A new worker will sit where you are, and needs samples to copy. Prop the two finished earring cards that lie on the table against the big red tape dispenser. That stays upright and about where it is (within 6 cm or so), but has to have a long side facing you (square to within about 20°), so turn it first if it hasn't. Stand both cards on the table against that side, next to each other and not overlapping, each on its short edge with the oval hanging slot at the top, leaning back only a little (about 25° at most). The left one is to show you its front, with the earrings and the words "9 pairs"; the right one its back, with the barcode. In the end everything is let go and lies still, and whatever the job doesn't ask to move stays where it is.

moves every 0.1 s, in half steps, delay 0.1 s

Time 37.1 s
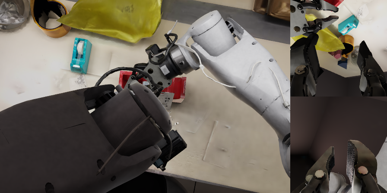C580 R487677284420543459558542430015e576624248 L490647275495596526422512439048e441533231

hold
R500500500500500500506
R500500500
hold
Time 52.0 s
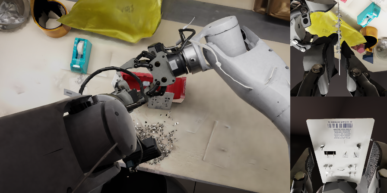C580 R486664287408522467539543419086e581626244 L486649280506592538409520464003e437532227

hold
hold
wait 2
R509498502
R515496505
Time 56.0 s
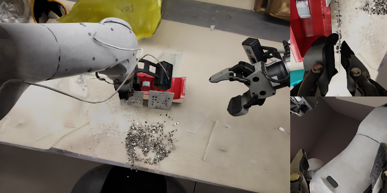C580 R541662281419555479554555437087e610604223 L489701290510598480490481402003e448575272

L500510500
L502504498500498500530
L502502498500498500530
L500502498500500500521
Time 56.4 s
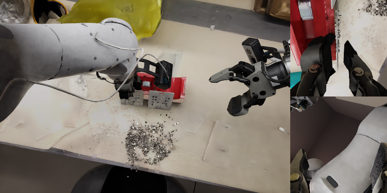C580 R541662281419555479554555437087e610604223 L489702290510598481491481402027e448576272

L500502498500500500505
hold
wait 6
L500492498
L500484498
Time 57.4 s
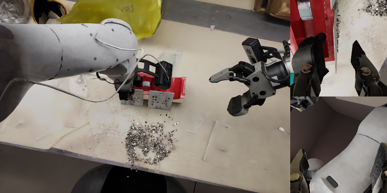C580 R541662281419555479554555437087e610604223 L489702290510598480491481402031e448575272

L498464502
L494452503
L477448508
L459450508
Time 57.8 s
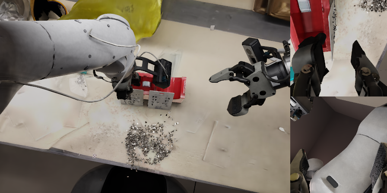C580 R541662281419555479554555437087e610604223 L485693290510597480491481402031e442569270

L431460513
L414470516e418478497
L401476517e406486497
L403478514
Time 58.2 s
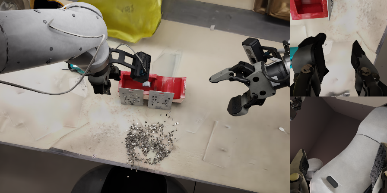C580 R541662281419555479554555437087e610604223 L470688293510598481491481402031e431564268

L403478514
L401478515
L411480515e419500483
L421484513e423506482
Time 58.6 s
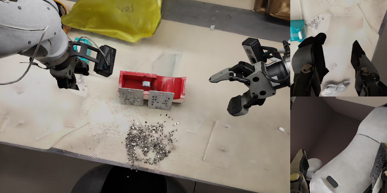C580 R541662281419555479554555437087e610604223 L450684295510598480491481402031e416562266

L449488510
L469492506
L487494505
L494496503
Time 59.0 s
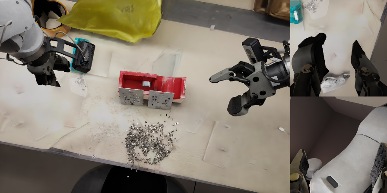C580 R541662281419555479554555437087e610604223 L442683296510598480491481402031e408562264

hold
hold
hold
hold
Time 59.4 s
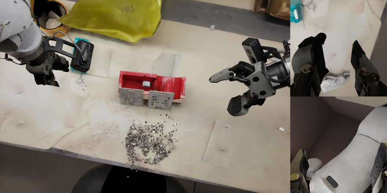C580 R541662281419555479554555437087e610604223 L442683296510598480491481402031e407562263

hold
hold
hold
hold
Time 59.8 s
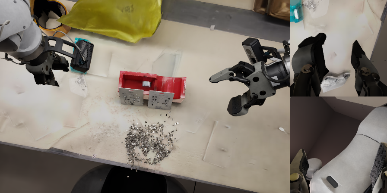C580 R541662281419555479554555437087e610604223 L442683296510598481491481402031e407562263

hold
hold
hold
hold
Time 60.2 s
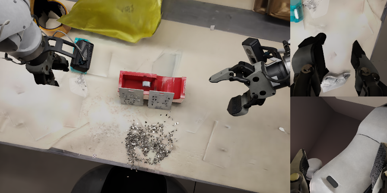C580 R541662281419555479554555437087e610604223 L442683297510598481491481402031e407562263

done
